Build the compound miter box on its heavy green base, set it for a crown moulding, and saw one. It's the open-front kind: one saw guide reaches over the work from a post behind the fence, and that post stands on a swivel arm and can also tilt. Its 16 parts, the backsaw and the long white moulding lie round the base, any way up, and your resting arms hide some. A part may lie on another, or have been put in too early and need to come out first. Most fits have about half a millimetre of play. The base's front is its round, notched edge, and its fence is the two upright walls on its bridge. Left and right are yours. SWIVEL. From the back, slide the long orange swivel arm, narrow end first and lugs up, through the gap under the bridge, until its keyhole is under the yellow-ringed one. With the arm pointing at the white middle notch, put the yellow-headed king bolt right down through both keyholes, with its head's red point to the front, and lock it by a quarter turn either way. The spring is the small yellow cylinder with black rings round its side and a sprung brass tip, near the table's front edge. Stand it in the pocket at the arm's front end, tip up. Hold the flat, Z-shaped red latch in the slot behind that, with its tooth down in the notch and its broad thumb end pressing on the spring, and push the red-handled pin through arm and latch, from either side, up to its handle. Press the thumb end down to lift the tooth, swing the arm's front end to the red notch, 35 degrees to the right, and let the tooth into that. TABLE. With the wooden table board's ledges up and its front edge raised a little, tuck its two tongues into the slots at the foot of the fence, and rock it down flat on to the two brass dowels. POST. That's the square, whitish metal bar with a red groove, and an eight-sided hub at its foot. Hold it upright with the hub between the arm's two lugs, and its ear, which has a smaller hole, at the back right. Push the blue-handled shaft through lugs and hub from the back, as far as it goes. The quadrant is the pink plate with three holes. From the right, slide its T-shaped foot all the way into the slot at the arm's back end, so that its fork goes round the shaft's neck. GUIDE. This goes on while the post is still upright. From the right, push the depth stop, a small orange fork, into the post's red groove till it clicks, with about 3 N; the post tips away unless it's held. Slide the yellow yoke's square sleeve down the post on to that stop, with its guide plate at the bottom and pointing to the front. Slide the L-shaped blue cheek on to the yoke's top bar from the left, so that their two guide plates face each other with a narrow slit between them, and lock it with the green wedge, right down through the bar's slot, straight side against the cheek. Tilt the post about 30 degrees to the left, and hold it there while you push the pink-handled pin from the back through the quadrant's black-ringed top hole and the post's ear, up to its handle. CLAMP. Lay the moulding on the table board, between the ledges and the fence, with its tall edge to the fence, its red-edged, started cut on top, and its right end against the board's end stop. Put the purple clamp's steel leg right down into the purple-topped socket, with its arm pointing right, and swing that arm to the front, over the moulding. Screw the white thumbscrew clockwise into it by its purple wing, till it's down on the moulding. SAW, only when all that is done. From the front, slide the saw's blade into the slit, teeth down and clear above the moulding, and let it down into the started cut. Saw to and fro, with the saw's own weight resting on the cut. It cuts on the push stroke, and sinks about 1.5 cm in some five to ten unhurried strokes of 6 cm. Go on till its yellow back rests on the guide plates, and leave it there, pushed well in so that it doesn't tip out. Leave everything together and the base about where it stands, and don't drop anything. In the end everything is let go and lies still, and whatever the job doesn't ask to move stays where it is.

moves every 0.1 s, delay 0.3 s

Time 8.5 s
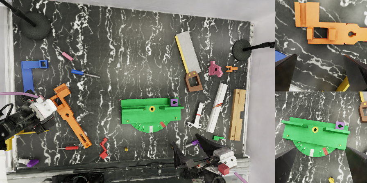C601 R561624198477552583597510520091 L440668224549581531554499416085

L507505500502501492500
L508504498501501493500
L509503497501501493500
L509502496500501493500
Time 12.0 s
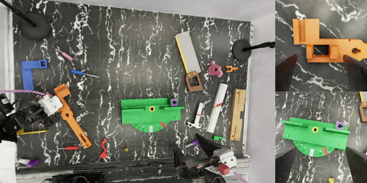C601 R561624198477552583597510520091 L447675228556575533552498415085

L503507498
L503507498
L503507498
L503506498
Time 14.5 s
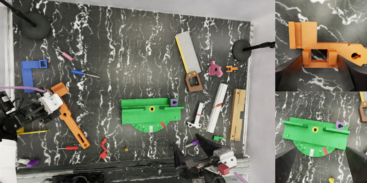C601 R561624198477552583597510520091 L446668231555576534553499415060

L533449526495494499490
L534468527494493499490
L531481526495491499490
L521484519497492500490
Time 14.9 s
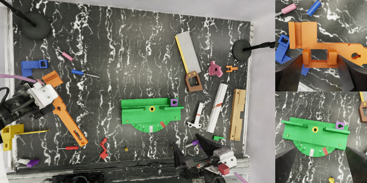C601 R561624198477552583597510520091 L451646242552577537552505415060

L521483523501492500490
L523482527504492500490
L528481535506492500490
L525482532507493500490
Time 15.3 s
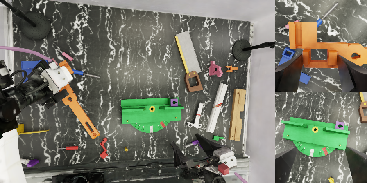C601 R561624198477552583597510520091 L460646249551579533556499417060

L526484533508493499490
L526484534508492499490
L531484539509492498490
L526483535509494499490
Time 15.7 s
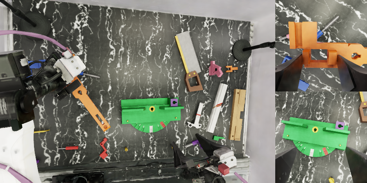C601 R561624198477552583597510520091 L469647255549580534559499419060

L530486533509494498490
L529488532508493497490
L533489536509492497490
L528486533509494497490
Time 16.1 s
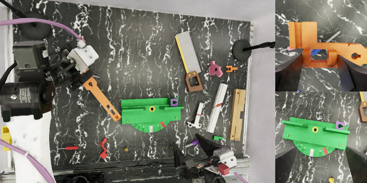C601 R561624198477552583597510520091 L478650262548580537562499422060

L530490530509494496490
L529493529508494496490
L531496530508493496490
L531507526507494496490
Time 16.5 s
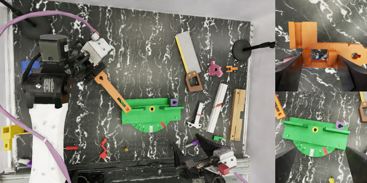C601 R561624198477552583597510520091 L487655267547580538565497424060

L530512522507495496490
L525510519508495496490
L516503517508496497490
L511499516509496497490
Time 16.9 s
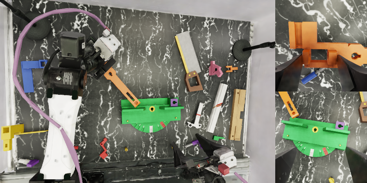C601 R561624198477552583597510520091 L495663270547580538568495427060

L509496514510497497490
L508497511509498497490
L508491510509498497490
L509480514511499497490
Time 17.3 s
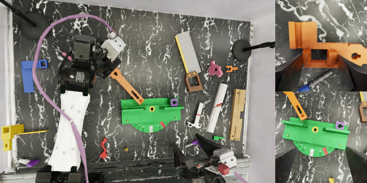C601 R561624198477552583597510520091 L498671270546580539570494429060

L509477513511499497490
L508478509509499498490
L507479506508499498490
L507481505508499498490
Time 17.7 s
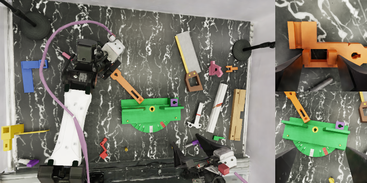C601 R561624198477552583597510520091 L498677270546579540570494429060

L506483504508500499490
L506483504507500499490
L505482505506500500490
L505482505506500500490
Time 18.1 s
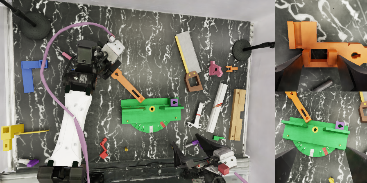C601 R561624198477552583597510520091 L499677270547578542571494430060

L505482505506500500490
L505483505506501500490
L505483505506501500490
L505483505506501500490
L504483505505501500490
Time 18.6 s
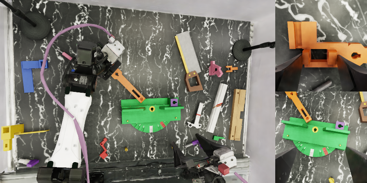C601 R561624198477552583597510520091 L499677270547577542571494430060

L503484506505500500490
L500484507505500500490
L498485507505500500490
L498487506504500499490
